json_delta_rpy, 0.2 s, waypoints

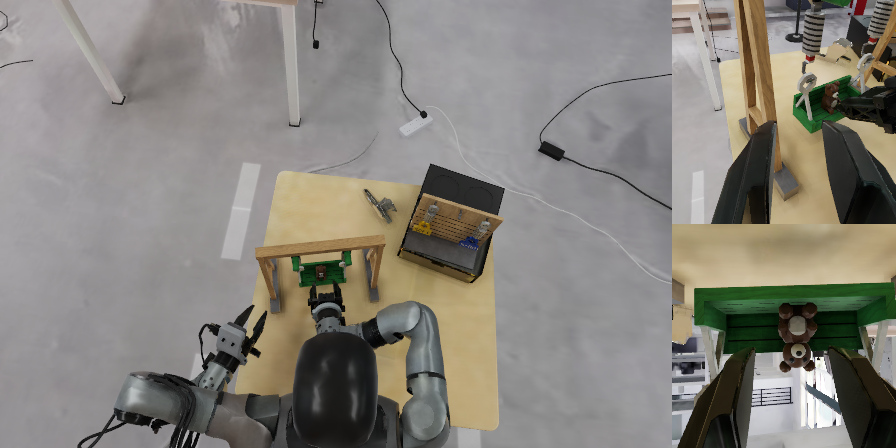R 302 48 77, 83 14 -54, -15 99 3, 40. L 205 183 161, 91 -38 -18, -38 -92 0, 26. Camera 9 22 1073, 42 1 -91, 7 -100 2

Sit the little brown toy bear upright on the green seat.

{"right": {"position": {"x": -8.1, "y": -5.0, "z": 6.2}, "rotation": {"roll": -0.1, "pitch": -0.6, "yaw": 3.8}, "grip": 0.49}, "left": {"position": {"x": -0.1, "y": -0.1, "z": 0.0}, "grip": 0.32}}
